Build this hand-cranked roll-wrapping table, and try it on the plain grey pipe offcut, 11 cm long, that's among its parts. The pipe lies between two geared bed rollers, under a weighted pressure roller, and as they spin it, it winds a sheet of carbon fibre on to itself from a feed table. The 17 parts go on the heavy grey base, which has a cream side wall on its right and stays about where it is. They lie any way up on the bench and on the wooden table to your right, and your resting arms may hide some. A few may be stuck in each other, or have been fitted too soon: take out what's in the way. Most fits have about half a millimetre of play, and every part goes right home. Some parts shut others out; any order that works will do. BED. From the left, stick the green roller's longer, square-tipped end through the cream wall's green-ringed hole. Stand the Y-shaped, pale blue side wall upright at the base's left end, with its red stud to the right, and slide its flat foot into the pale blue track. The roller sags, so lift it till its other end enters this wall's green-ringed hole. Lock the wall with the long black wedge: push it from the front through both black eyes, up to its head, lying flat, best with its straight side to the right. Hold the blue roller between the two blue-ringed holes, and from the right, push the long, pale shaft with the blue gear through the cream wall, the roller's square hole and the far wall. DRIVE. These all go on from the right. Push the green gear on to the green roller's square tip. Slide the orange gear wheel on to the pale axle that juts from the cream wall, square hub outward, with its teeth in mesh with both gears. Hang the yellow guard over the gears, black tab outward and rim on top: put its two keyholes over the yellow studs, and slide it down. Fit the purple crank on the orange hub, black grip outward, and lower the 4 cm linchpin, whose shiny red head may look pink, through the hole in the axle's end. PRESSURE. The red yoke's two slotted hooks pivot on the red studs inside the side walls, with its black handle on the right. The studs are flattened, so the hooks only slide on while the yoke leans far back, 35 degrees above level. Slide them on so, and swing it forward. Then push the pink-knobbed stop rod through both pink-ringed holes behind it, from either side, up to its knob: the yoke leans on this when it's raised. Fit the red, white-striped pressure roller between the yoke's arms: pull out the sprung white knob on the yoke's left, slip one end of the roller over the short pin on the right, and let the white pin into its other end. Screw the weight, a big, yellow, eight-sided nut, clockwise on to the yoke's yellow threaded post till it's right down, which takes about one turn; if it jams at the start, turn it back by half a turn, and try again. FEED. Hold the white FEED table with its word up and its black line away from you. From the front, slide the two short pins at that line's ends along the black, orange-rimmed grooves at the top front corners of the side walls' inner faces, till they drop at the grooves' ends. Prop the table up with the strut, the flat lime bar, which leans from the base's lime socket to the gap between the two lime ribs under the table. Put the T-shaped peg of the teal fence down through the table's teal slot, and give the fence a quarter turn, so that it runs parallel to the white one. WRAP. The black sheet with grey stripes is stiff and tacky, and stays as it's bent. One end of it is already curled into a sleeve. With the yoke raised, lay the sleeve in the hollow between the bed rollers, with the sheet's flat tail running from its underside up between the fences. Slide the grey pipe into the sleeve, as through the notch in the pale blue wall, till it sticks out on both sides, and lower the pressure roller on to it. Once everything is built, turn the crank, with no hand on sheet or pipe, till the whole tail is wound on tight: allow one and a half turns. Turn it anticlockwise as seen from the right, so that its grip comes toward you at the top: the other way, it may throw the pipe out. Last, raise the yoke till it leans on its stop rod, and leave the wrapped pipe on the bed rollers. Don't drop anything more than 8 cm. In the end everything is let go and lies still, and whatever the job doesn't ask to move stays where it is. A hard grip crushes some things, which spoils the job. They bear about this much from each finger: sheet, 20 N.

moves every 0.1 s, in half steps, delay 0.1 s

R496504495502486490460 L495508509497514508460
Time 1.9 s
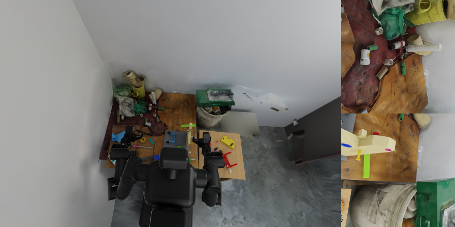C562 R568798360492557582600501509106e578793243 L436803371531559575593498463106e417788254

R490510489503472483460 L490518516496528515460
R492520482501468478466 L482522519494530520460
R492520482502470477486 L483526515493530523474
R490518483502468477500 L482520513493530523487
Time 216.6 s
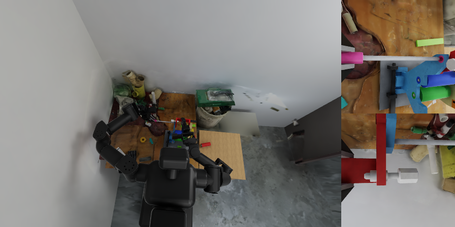C562 R532794392481522596504403523035e600788280 L469802394550586493490498401017e395737328

L494496501
L492496502
L493498503
L495498503
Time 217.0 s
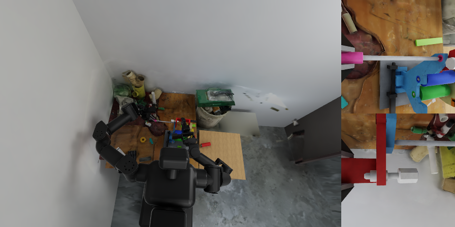C562 R532794392481522596504403523035e600788280 L468802394550586493489498401017e395737328

hold
hold
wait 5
L504500500499500498490
L506500499500500496490
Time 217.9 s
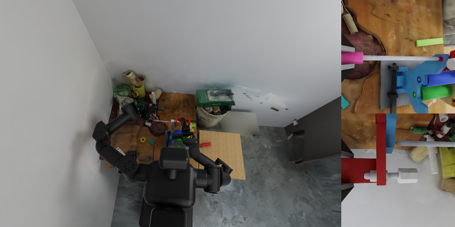C562 R532794392481522596504403523035e600788280 L468802394551586493489499401017e395737327

L505502497
L503502497
L504502498
L504502500
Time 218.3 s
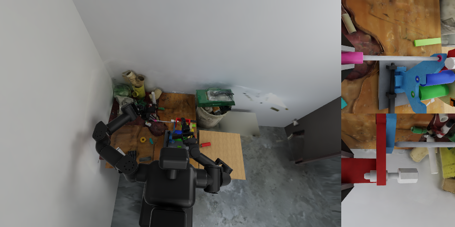C562 R532794392481522596504403523035e600788280 L469802394552585493489499401017e395738327

L505502502
L506500504
L505500502
L504498500
L505498497
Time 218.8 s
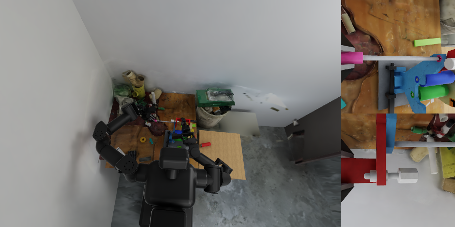C562 R532794392481522596504403523035e600788280 L469802394552585493489499401017e395738328

L505498497
L508498498
L512500501
L513500500
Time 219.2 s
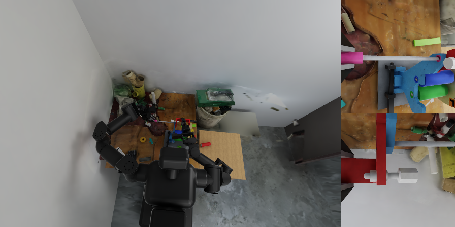C562 R532794392481522596504403523035e600788280 L470802394552585493489499401017e395738328

L509500500
L504500500
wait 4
L506500499
L512500497
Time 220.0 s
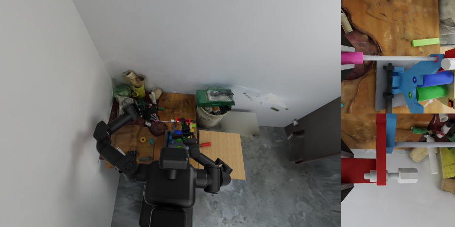C562 R532794392481522596504403523035e600788280 L471802394552585493489499401017e396738328

L516498497
L517498499
L534498497
L553498495
